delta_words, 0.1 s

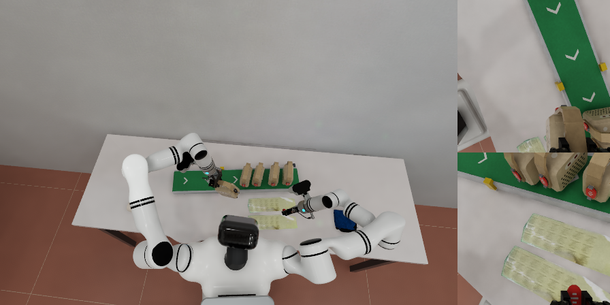R 248 1258 378, -36 92 13, 86 28 43, 17. L -68 1094 464, 17 99 2, 39 -9 92, 22. Camera 1398, -2 87 49, 100 2 0

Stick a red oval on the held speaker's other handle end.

R left 14 up 26 away 5 tipaway 5 ccw 5 tipleft 5 close 7 L right 4 tipnear 1 ccw 1 tipleft 3 close 21
